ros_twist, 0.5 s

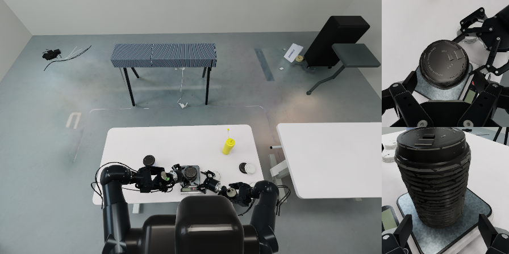R 331 -55 72, 48 75 -46, 83 -56 -3, 86. L 334 11 153, 30 -53 -79, -87 -49 -1, 87. Camera 56 4 1252, 49 -1 -87, -2 -100 1

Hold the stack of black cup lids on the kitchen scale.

right_twist: {linear: {x: 0.011, y: -0.119, z: 0.003}, angular: {x: -0.01, y: 0.14, z: -0.27}}
right_gripper: {position: 0.087}
left_twist: {linear: {x: -0.007, y: 0.011, z: -0.039}, angular: {x: -0.15, y: -0.09, z: 0.01}}
left_gripper: {position: 0.087}
